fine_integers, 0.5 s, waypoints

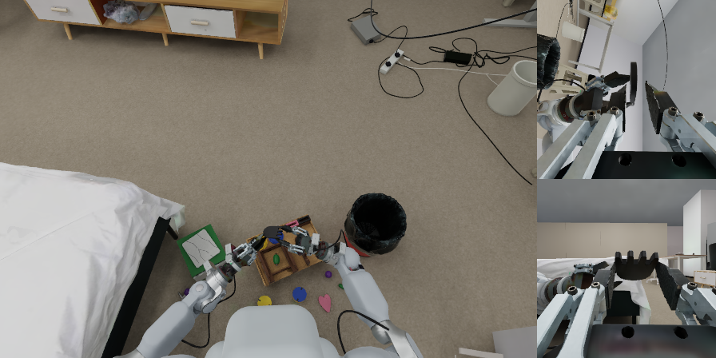R 443 -36 481, 24 88 42, 97 -25 -3, 46. L 433 19 468, 62 -75 24, 13 40 91, 23. Camera 46 -5 1562, 50 0 -87, -3 -100 -1
44316,-3565,48053,-10411,-7712,-15850,4565,43316,1855,46753,11489,6710,2742,2290

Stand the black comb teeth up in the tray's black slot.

44316,-3565,48054,-10423,-7713,-15849,0,40042,5618,45336,11535,6702,2738,2420
